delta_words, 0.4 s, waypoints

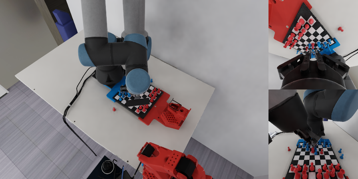R -8 642 431, -5 87 49, -99 1 -12, 16. Camera 720, -1 83 55, 100 1 0

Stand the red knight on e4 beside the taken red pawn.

R down 18 near 1 tipaway 0 close 1
